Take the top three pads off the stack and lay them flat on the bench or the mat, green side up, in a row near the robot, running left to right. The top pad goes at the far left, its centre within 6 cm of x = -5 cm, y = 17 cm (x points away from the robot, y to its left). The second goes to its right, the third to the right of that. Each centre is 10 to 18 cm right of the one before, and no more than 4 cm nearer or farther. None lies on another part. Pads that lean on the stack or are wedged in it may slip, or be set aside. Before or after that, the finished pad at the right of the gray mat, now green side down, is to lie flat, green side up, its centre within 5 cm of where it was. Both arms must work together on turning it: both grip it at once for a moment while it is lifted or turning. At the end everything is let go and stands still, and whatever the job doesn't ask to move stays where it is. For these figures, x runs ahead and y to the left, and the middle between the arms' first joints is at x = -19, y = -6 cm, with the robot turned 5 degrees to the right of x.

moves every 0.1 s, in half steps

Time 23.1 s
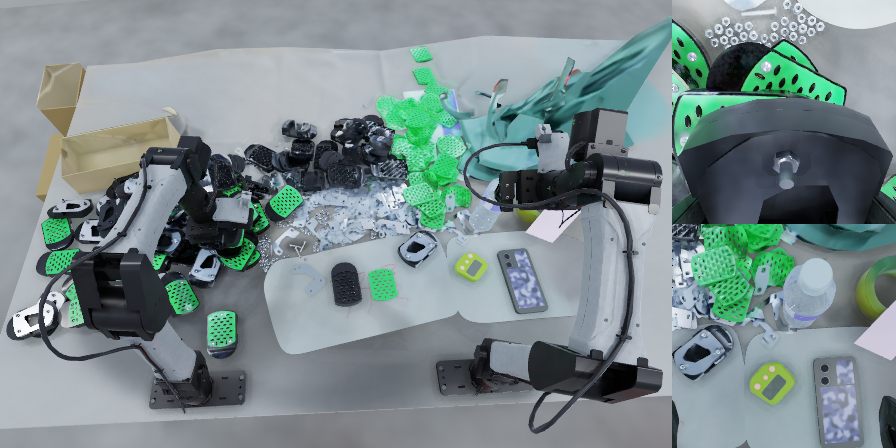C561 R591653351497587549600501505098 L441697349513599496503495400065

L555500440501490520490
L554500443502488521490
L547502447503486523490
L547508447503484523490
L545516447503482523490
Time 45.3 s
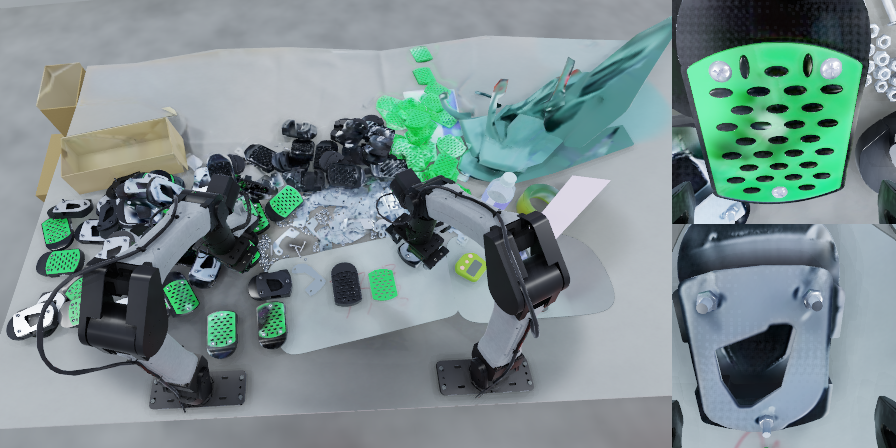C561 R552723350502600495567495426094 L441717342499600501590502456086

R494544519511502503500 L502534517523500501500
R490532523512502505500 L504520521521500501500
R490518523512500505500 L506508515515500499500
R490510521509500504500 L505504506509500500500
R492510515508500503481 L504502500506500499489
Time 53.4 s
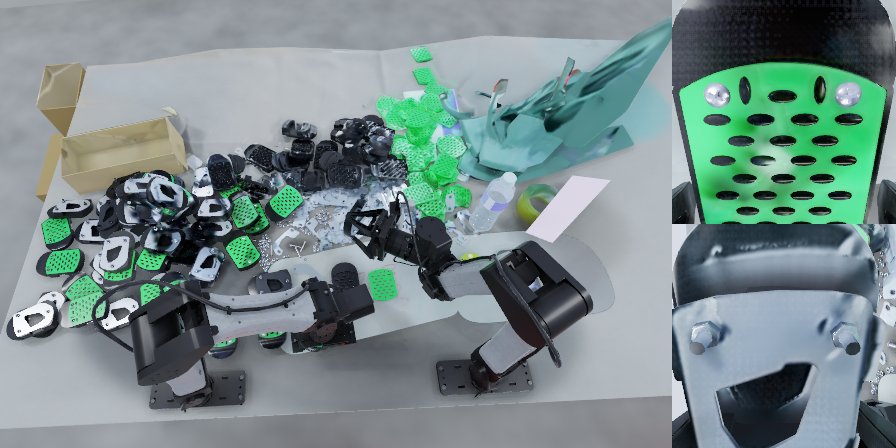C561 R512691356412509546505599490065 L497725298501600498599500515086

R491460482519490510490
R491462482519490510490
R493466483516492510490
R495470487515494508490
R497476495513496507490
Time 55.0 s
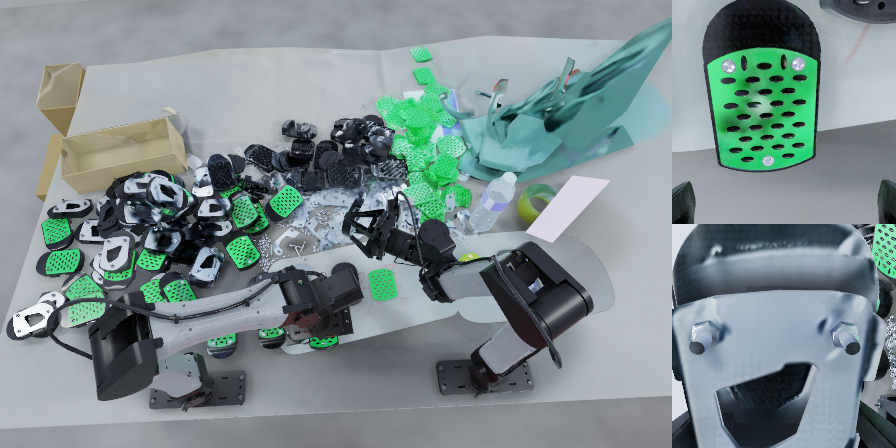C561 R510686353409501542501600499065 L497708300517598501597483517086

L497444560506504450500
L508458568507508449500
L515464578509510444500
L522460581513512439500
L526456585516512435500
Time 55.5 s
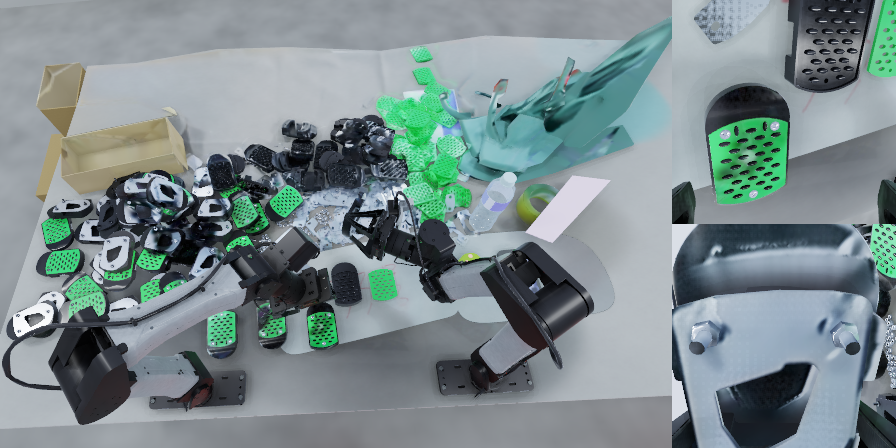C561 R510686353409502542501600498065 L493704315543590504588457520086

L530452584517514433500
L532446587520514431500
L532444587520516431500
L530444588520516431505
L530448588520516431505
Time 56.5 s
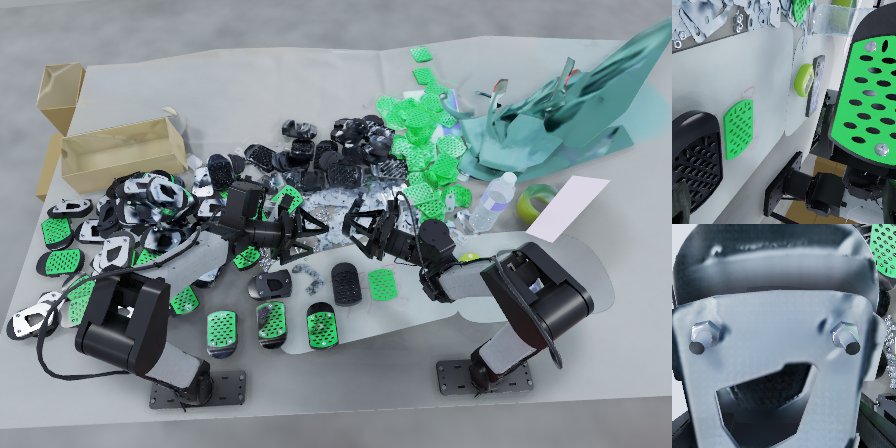C561 R510686353409502542501600498065 L495697348591540511538409515091

L516440553524510451500
L518438547522510455500
L514446549521508458500
L508454541518506466500
L513454529520506469500
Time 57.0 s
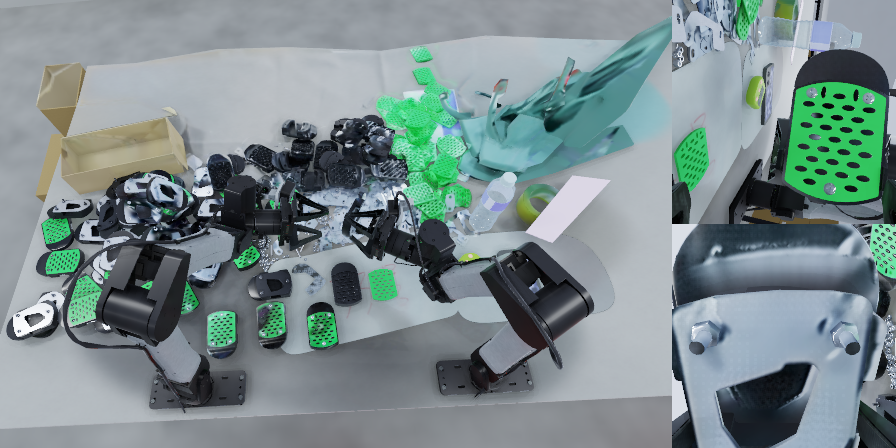C561 R510686353409502542501600498065 L497693356597520511518402511091

L517454520519506472500
L519462515517506476500
L520468508516506478500
L519470506517504480500
L522470504517504480500
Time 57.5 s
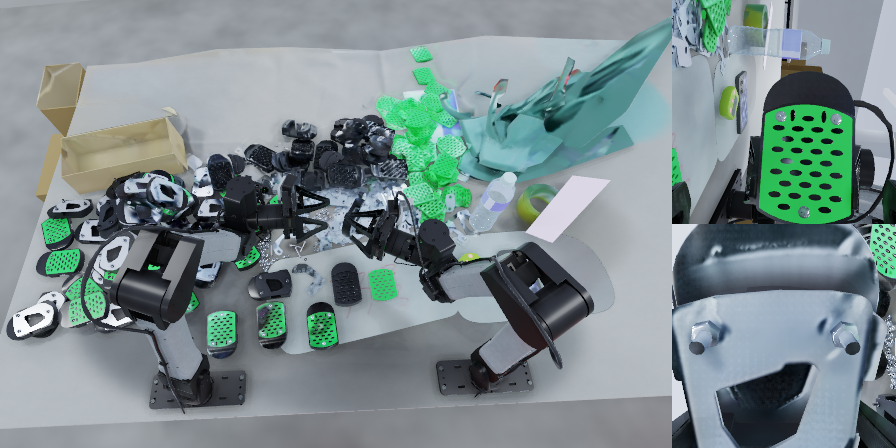C561 R510686353409502542501600498065 L500690360599508512507401508091

L522472502515504481500
L514474502515504485500
L509474500515502490500
L504474500514502493500
L504480500512502494500
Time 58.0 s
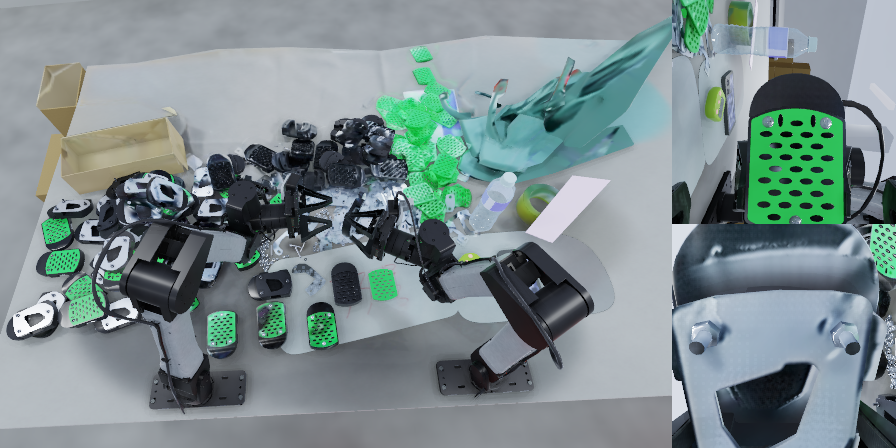C561 R510686353409502542501600498065 L501689361599503512502400507091

L506482499513502495500
L505484497513502495500
L504488498510502497500
L504492498508502498500
L503496501
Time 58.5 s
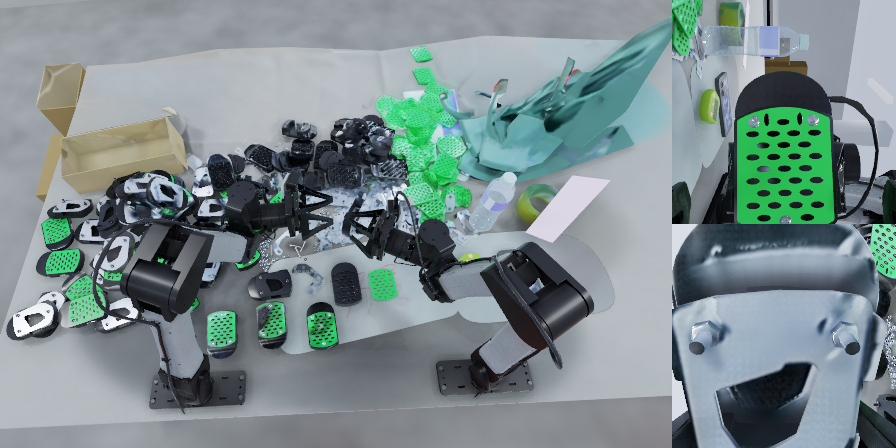C561 R510686353409502542501600498065 L502687360599501511501400502091

hold
hold
hold
hold
L527498504499502498500
L547498505
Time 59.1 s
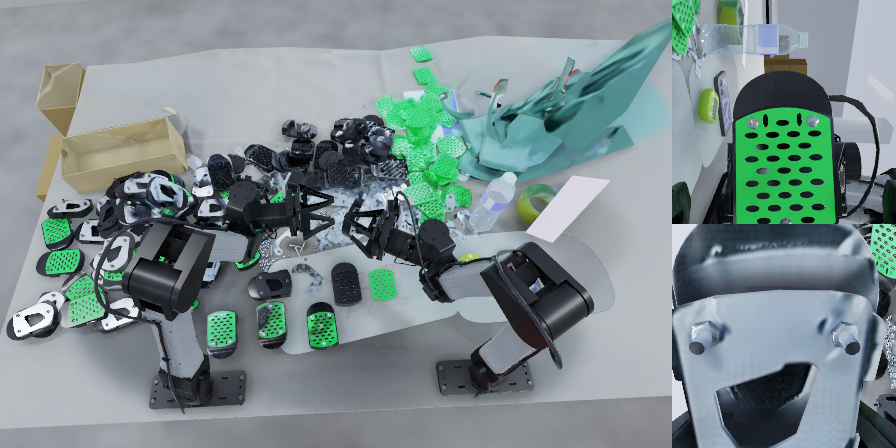C561 R510686353409502542501600498065 L504687360600500509500400502091

L557500506496502497500
L549500508495498498500
L535498516495494498500
L528496519495494498500
L524498517495494498500
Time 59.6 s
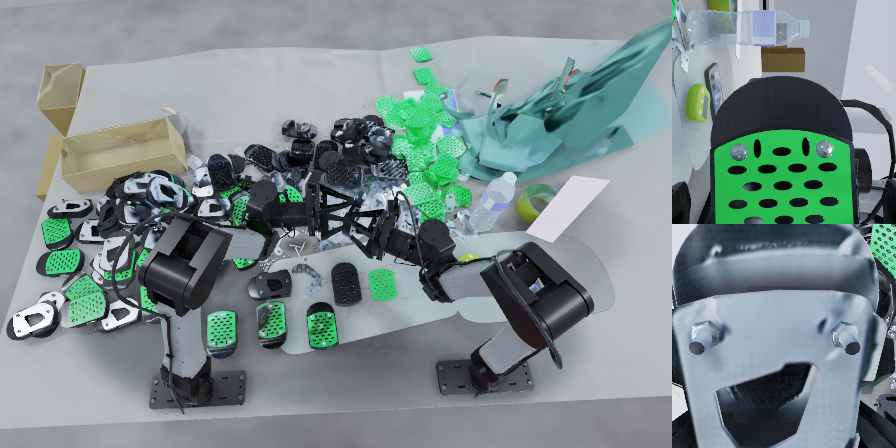C561 R510686353409502542501600498065 L514687360600499505499400502091

L521500514495494498500
L511502512494494501500
L511500512496494500500
L512500514496494500500
L515502512496494500500
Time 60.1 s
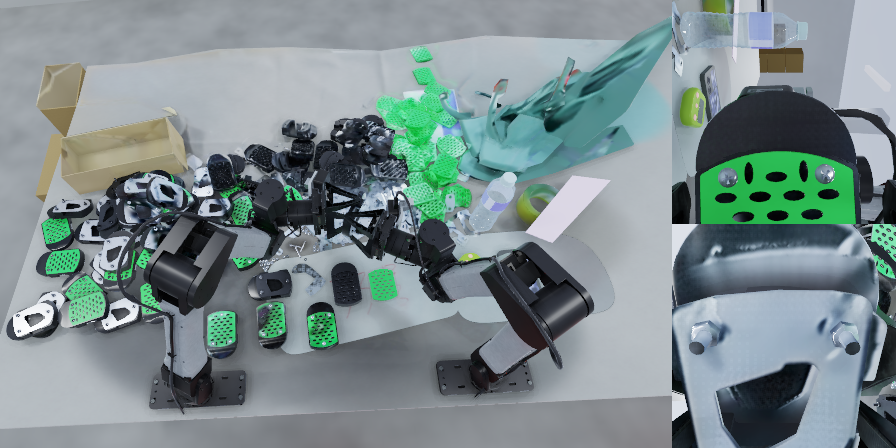C561 R510686353409502542501600498065 L517687360600499505499400502091

L514504511494494501500
L508504512494494501500
L504504512494494501500
L502506512494494501485
L501506511494494501485
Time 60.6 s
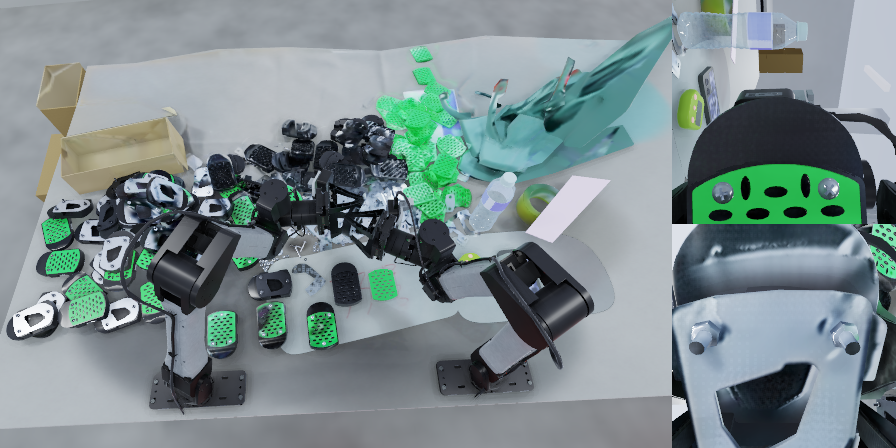C561 R510686353409502542501600498065 L518687360600499506499400502081

L501506511494494501491
L500504509494494501500
L500504509494494501500
L499504507496496500500
L500504504496498502476
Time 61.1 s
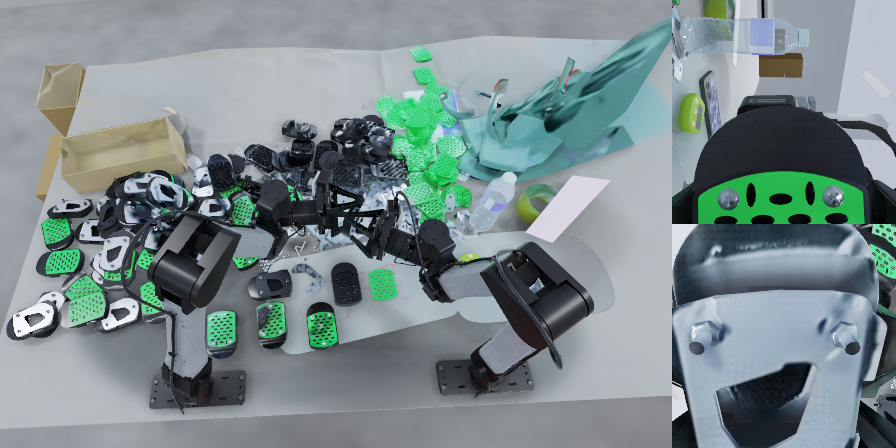C561 R510686353409502542501600498065 L519687361600499508499400504071

L499502503498498501476
L499500503498500501487
L498500501500500500488
L498500501500500500488
L498500501500500500488
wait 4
R500500500500500500525
R500502500500500500525
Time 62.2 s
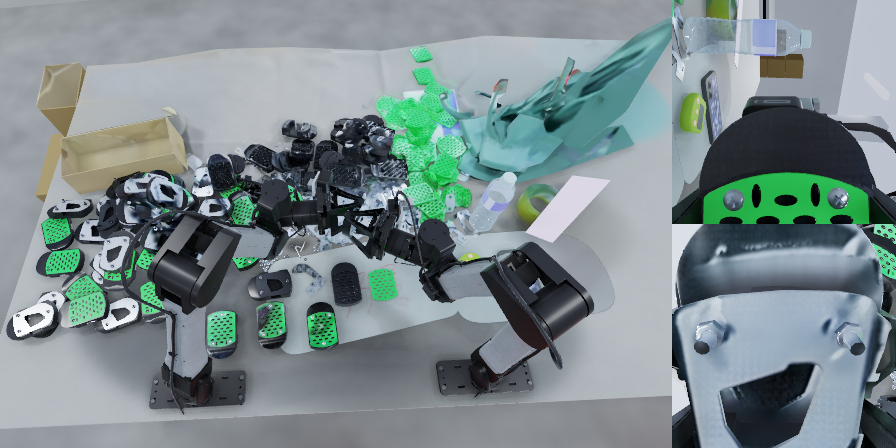C561 R510685353409501543501600499079 L519688361600500508499400505065

R500502500500500500518
R502508499 L502494499
R502510499 L502492499
R499510498 L500492500
R527510486 L500492500
R554510474 L500492500
R564510467 L500492500
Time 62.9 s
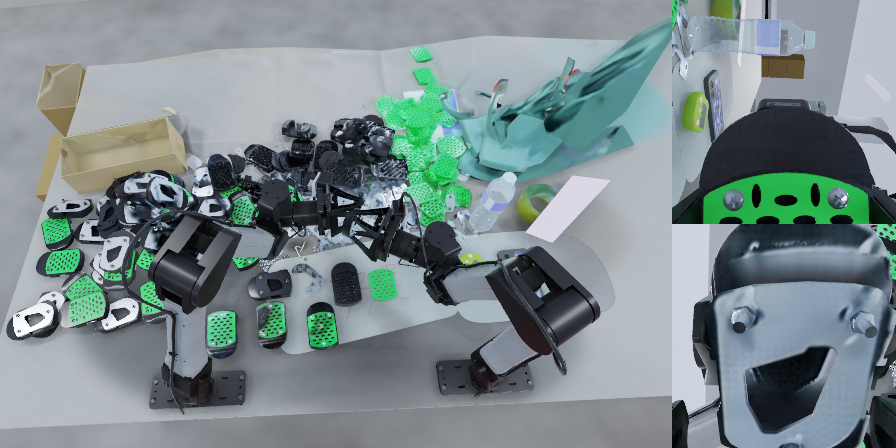C561 R515685352410500544500600500088 L519689361600500508500400506065

R574504469499498489500 L500492500
R575502466498494479500 L500494500
R574506464496494471500 L500496500
R574518464491494462500 L512500498509502509490
R573538467481492454500 L525506496515506517490
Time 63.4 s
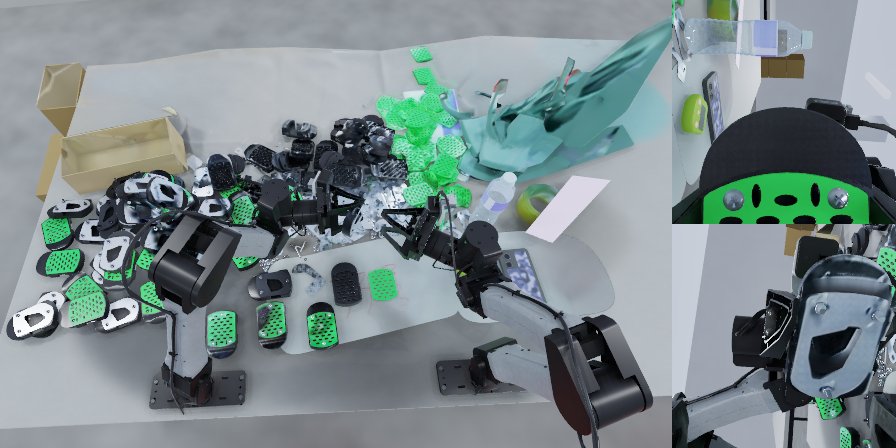C561 R531675348412504548510599510088 L519688362600501508500400503065

R568542474476492454500 L530510493518506522490
R569530476479492455500 L534514487521510527490
R570528470477490456500 L534516483523510531490
R567528468476490458500 L530508484524510528490
R569518464479490459500 L529504483526510529490
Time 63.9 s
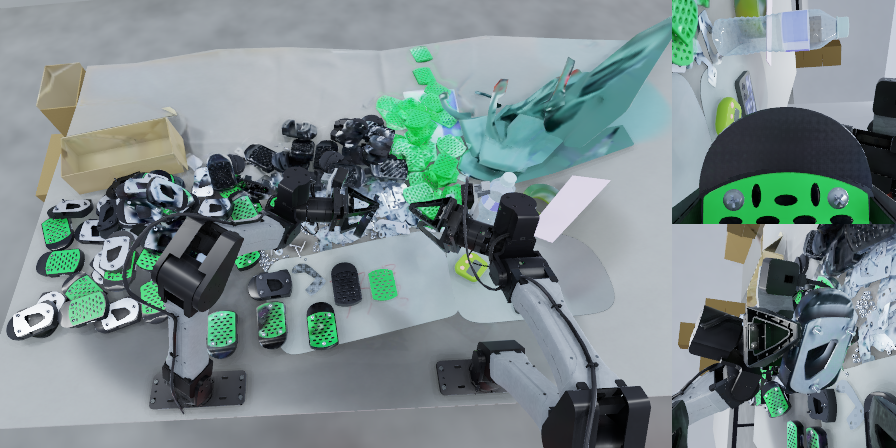C561 R546671350419528551536593508088 L526692362599515503515402491065

R568514458479488459500 L528506481527510531490
R564512458481488463500 L527506482526510529490
R564510458480488465500 L526506480526510529490
R565508455480488465500 L527506479527512531490
R564504458482490469500 L524506481525510530490
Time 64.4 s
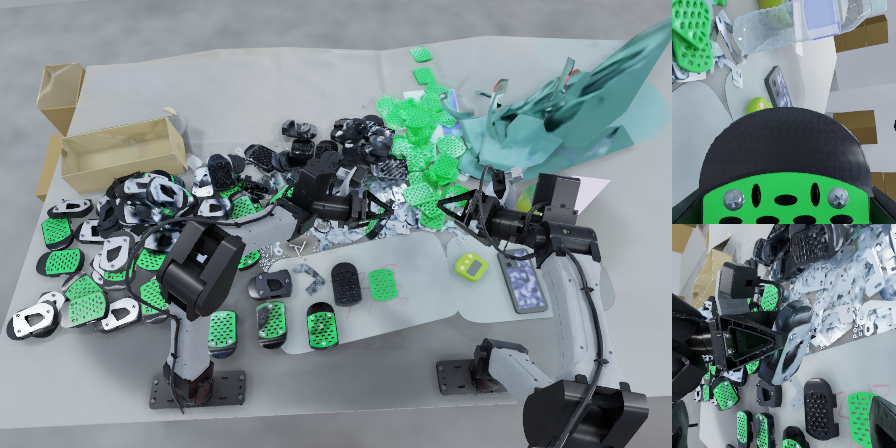C561 R562666349429548551559581506088 L534694361595530502530408474065

R565498460484492465500 L526510480525512530490
R566498459484492465500 L523522479524512533490
R563496461483494468500 L521528480519510533490
R564496462483494468500 L526540480522512538490
R559498462483494471500 L530554480523512544490
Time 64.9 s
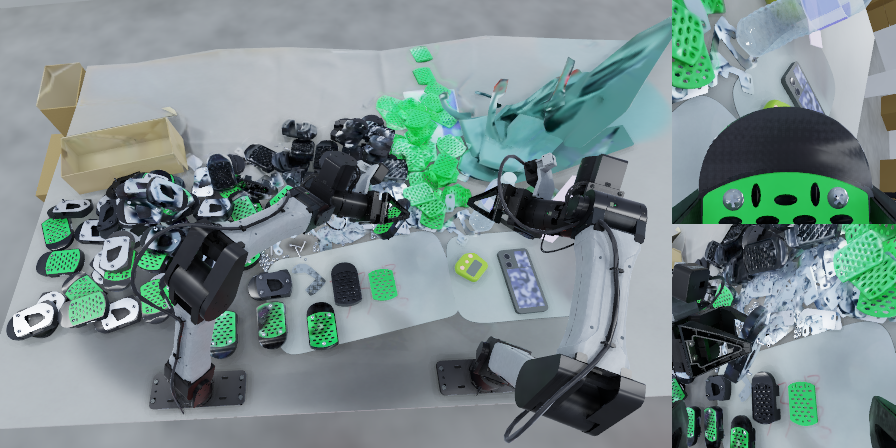C561 R577661348443564552577564507088 L541692360590544503541420456065

R538504465484496481500 L532562479528514549490
R515514468483496493500 L531564477528514551490
R496520471482496500500 L527564477528514551490
R494516476484498504500 L524564481529514552490
R494512480485498506500 L519566484529514552490
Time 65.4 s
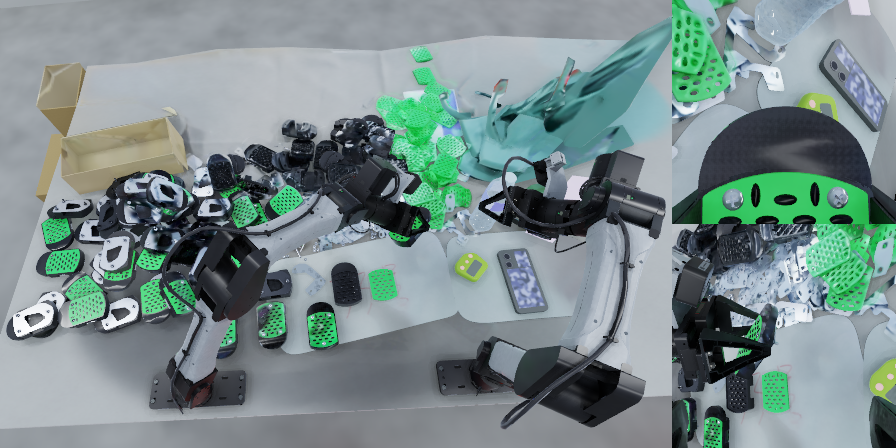C561 R581661345448570549582557507088 L551698358577563508553443437065

R493510483486498507500 L515568485530514554490
R495508487488500508500 L510574484530514554490
R495504491494500505500 L505576484530514554490
R497500495 L499578485530514554490
R496498497 L496578488530514554490
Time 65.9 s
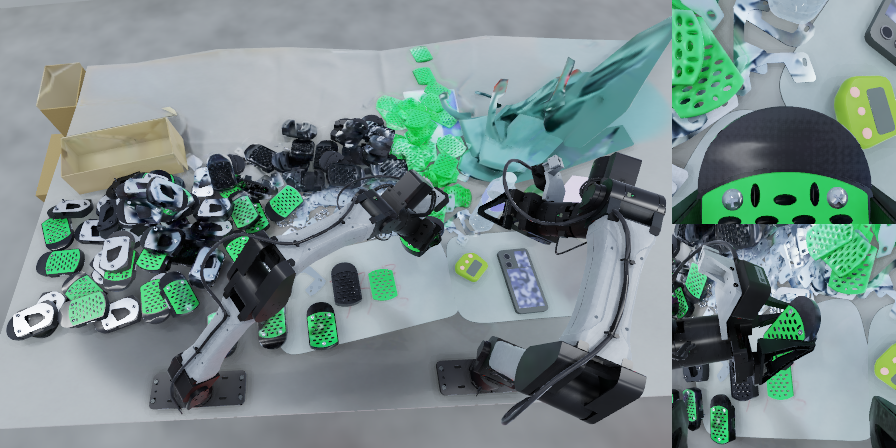C561 R580662343446571545581559504088 L559707357560578518558473423065

L491580491530512554490
L487578493528512551490
L478564493521510541490
L474556493511506530490
L476548497507502521490
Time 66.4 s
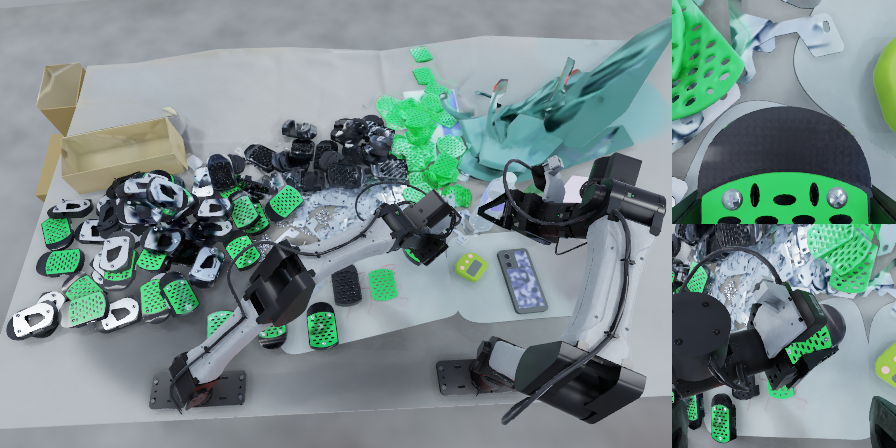C561 R580662343446571545581559504088 L561716356546585527556496418065

L480544497501502515490
L481550494500502513490
L480556492498502513490
L480558492496502513490
L482550491497502511490
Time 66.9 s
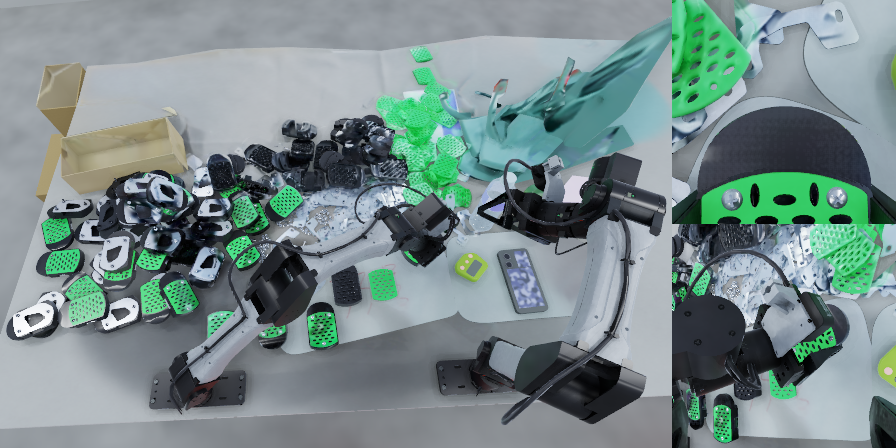C561 R580662343445570545580560504088 L560719356544585528556498417065

L485542492497500511490
L484538490497500511490
L485534492497500511490
L485534492497502511490
L484536490497502511490
L484536490497502511490
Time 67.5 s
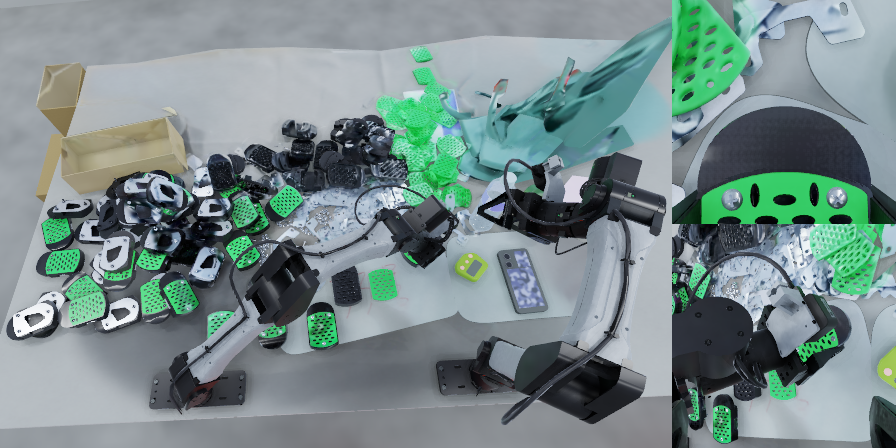C561 R580662343445570546580560504088 L560721356544585529557498418065

L484534490496502509490
L484534490497500511490
L481536490497502511522
L481534490495502512522
L480536488495502512517
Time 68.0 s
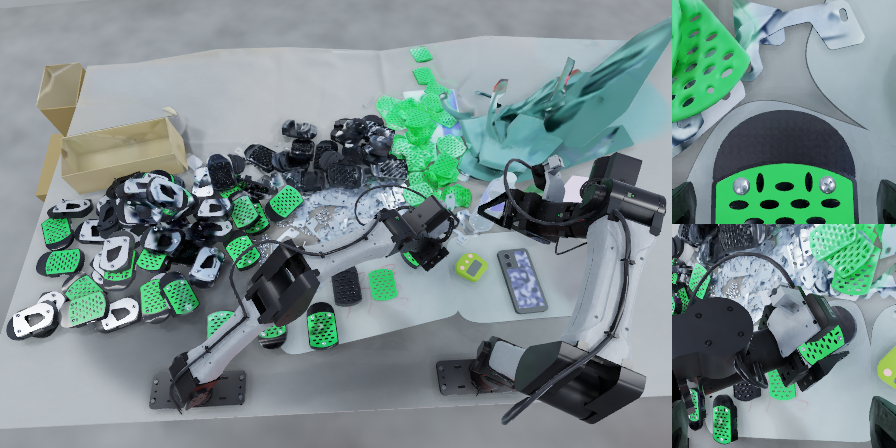C561 R580662344445570546580559505088 L561721357545585529556499417086

L480534488495500512500
L480532488495500512500
L486522491496500509500
L492512493497500506500
L495506496
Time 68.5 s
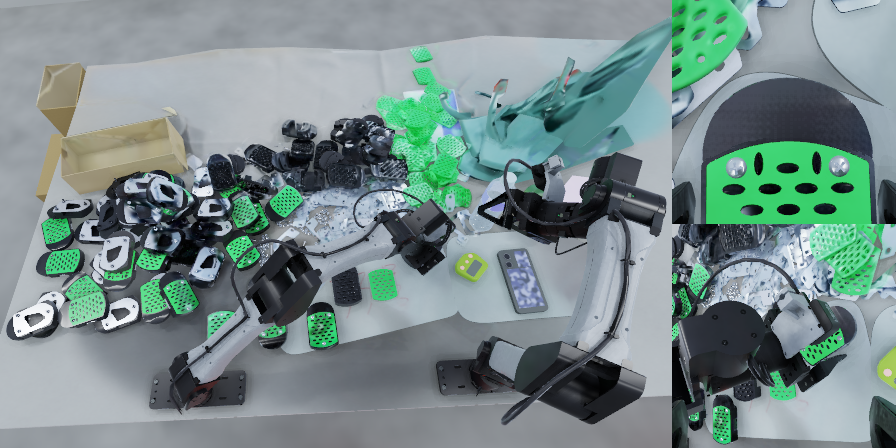C561 R580662344445570546580559505088 L558726355540587527556499417086

hold
L503494501
L505492502
L505492502
L505492502
L505492502
L505494502
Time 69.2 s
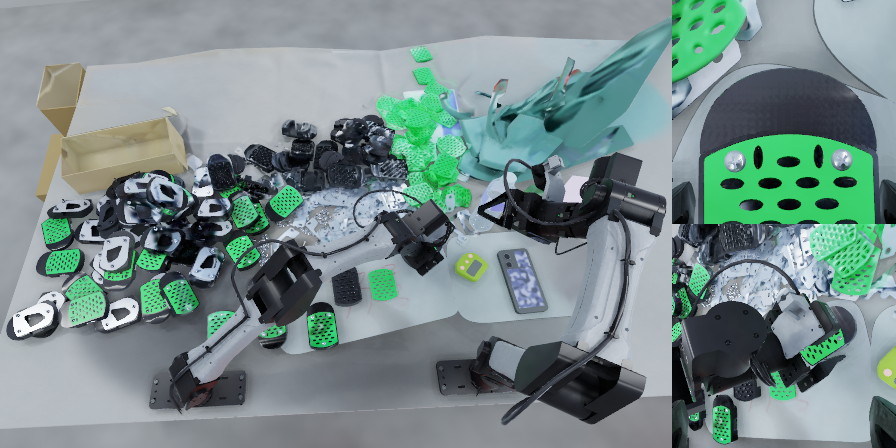C561 R580662344445570546580559505088 L558726355540588527556500417086

L505494502
L503498501
hold
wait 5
L493472495
L486444491
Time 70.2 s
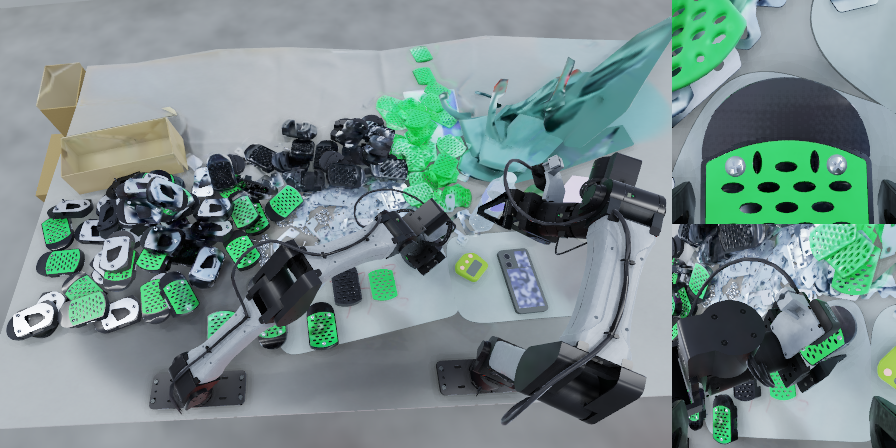C561 R580662343445570546580559505088 L558725355540588527556500417086

L478410484
L476372483
L486370489505500493500
L495380496508500489500
L499410498506500490500
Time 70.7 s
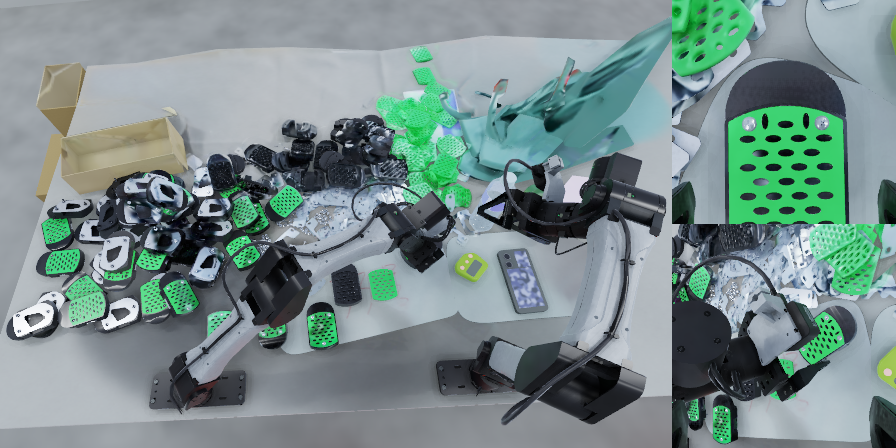C561 R580662343445570546580559505088 L555716353538589526556500417086

L496440497503500494500
L496452497503500494500
L497452499503500494500
L500454500503500494500
L500462500503500494500
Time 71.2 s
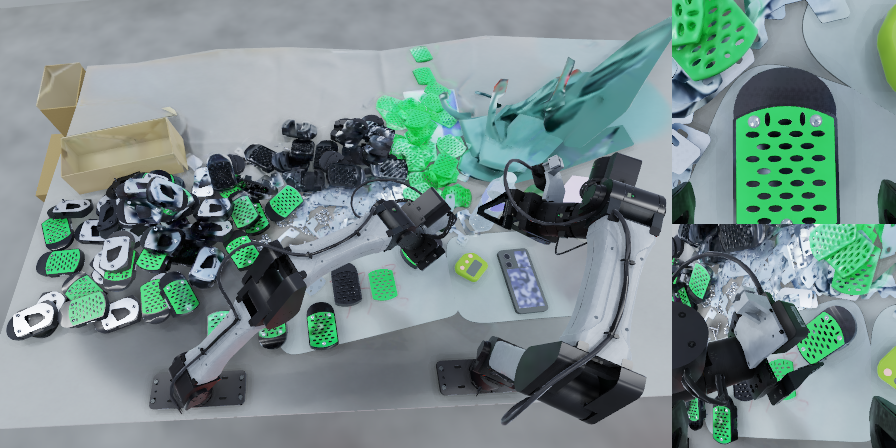C561 R580662343445570546580559505088 L554711353540588527556500417086

L500478500
L500494500
L500508500
L500514500
L500512500
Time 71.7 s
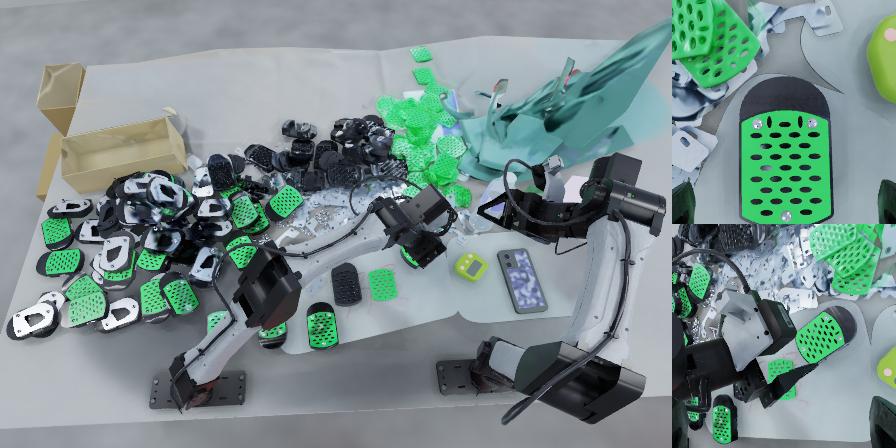C561 R580662343445570546580559505088 L554708353541587527556500417086

L500512500
L500510500
L501508502
L503504501
hold
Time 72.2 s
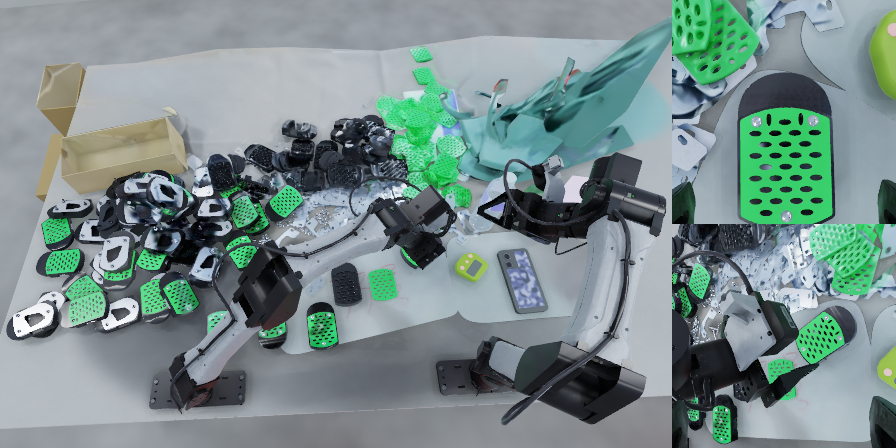C561 R580662343445570546580559505088 L554709353541587527556500417086

hold
hold
hold
hold
hold
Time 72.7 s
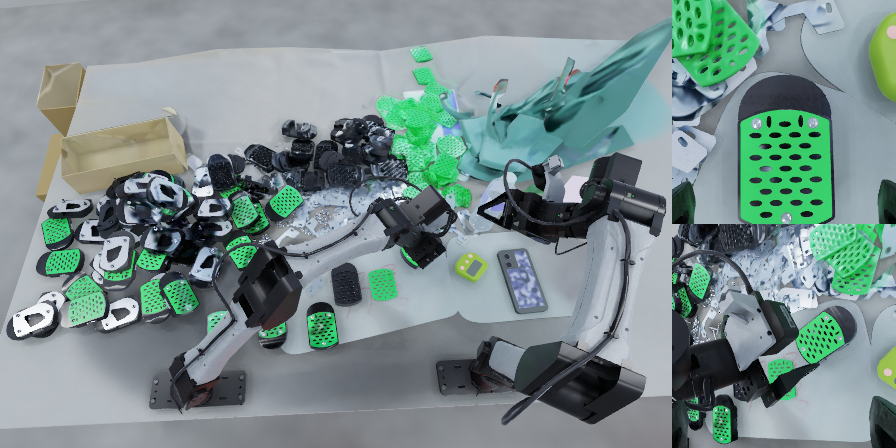C561 R580662343445570546580559505088 L554709353541587527556500417086

hold
hold
hold
hold
hold
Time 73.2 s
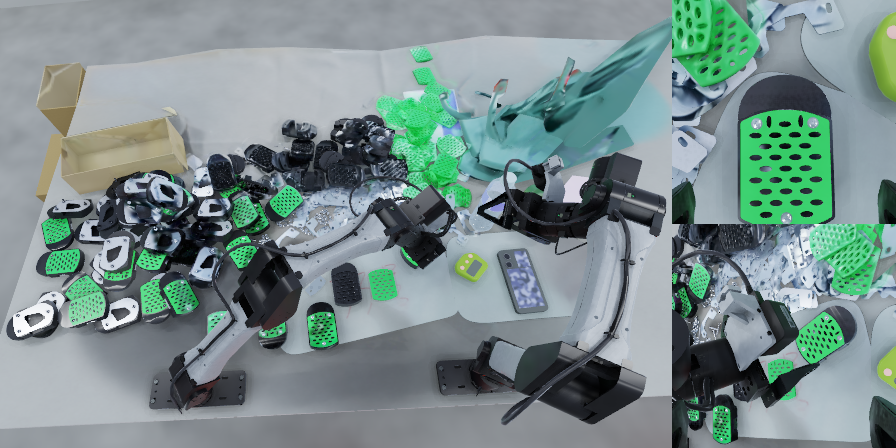C561 R580662343445570546580559505088 L554709353541587527556500417086

hold
hold
hold
hold
hold
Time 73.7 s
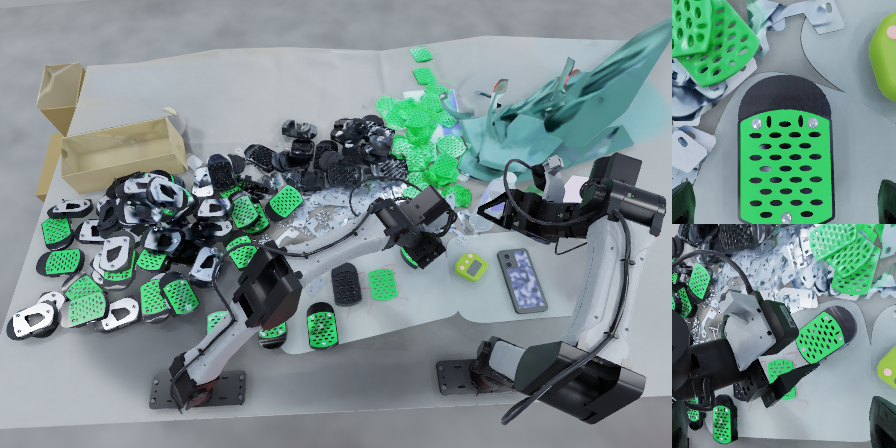C561 R580662343445570546580559505088 L554709353541587527556500417086

done
